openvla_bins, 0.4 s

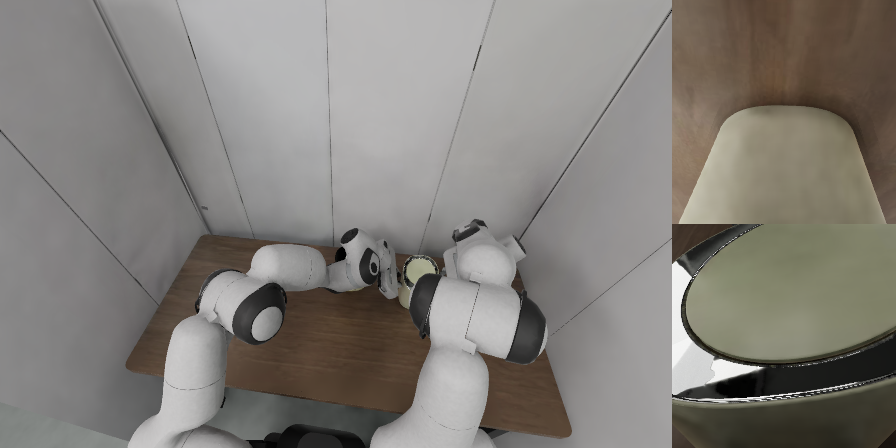R 372 203 1054, -60 51 62, 11 -72 69, 31. L 223 197 1070, 64 57 51, 8 -71 70, 29. Camera 1019, -1 -69 -73

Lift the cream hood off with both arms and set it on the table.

145 120 117 129 128 128 99 105 113 114 128 128 128 97
